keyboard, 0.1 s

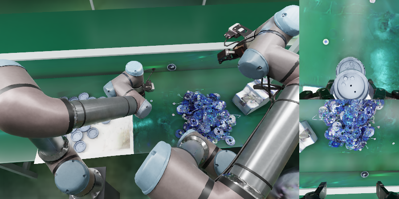R 335 535 555, -7 88 46, -100 -4 -8, 88. L -68 877 547, 0 100 0, 17 0 -99, 63. Camera 945, 0 83 56, 100 0 0

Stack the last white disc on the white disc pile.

L> d1 f3 x41
